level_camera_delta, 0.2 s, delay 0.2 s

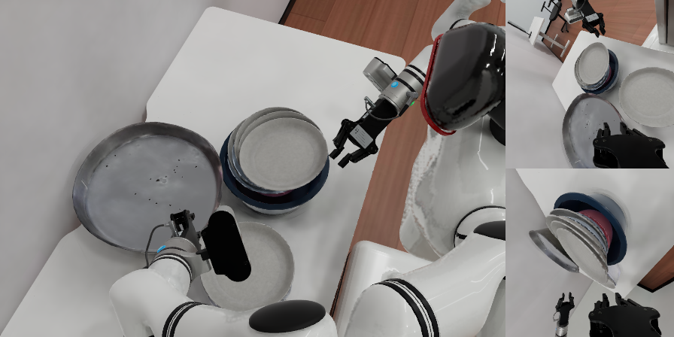R 170 826 521, -68 43 -60, 71 60 -38, 19. L -103 775 350, 1 75 67, 30 63 -71, 26. Camera 1023, 0 86 52, 100 0 0

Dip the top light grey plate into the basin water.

R496504499500500500499 L500500500500500500501
